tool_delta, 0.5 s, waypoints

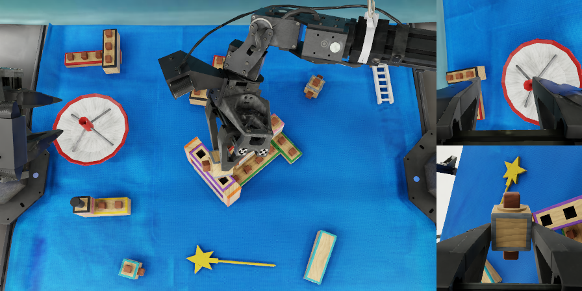R -5 567 161, -27 76 -59, -29 52 81, 31. L -259 545 218, 54 75 39, -7 50 -86, 43. Camera 791, -2 95 30, 100 2 0

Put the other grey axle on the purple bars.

R496518521474481467469 L498505508499497502501
